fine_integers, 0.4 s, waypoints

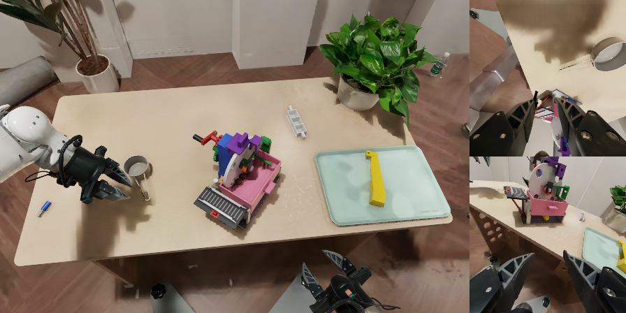R 246 -187 76, 80 33 -50, 48 -84 23, 50. L 423 262 147, -9 -58 -81, 99 2 -12, 30. Camera 83 16 816, 53 -2 -85, -5 -100 0
24558,-18677,7624,-25265,-8554,-15428,4981,42319,26154,14747,18467,19631,-7200,2985

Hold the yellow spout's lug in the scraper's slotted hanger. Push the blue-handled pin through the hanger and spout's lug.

28105,-27616,8940,-28329,-3963,-12054,5022,42596,37883,12564,14228,23747,-5122,2984
